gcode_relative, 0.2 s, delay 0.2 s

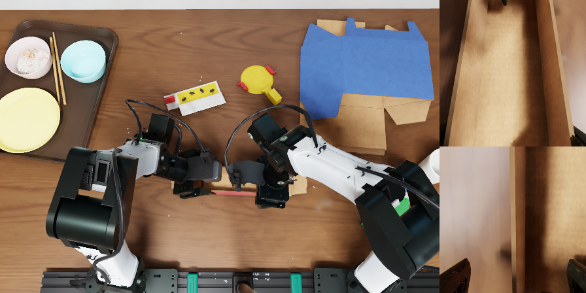R 208 -46 31, -18 20 -96, 98 -6 -20, 67. L 242 76 17, -8 -73 -68, -100 8 4, 61. Camera 18 52 908, 33 1 -94, 0 -100 -1

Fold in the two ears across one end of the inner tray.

T1 G91 G1 X14.2 Y-36.6 Z2.0 A8.4 B-5.0 C-2.0 S76.1
T2 G91 G1 X-1.1 Y0.4 Z-0.2 A-0.1 B-0.1 C0.0 S60.9
